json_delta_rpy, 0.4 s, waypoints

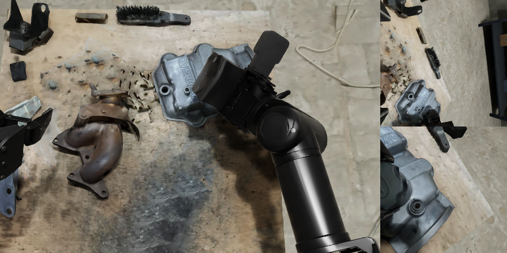R 561 22 64, 49 30 -82, -11 -91 -40, 61. L 365 322 273, 79 -23 -57, -29 -96 -1, 105. Camera 183 -5 972, 27 7 -96, 26 -97 0

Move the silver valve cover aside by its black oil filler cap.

{"right": {"position": {"x": 3.2, "y": 4.1, "z": -0.1}, "rotation": {"roll": 0.4, "pitch": -0.5, "yaw": 0.0}, "grip": 0.18}}
